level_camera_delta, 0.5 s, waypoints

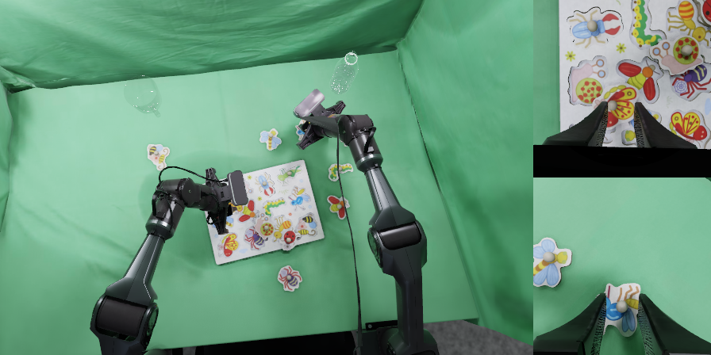R 112 999 344, -37 86 35, 69 0 72, 26. L -94 982 122, 36 93 2, 23 -7 -97, 28. Camera 1037, 0 98 19, 100 0 0

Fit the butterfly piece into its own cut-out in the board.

R501501500500501499501 L501509507509520494501
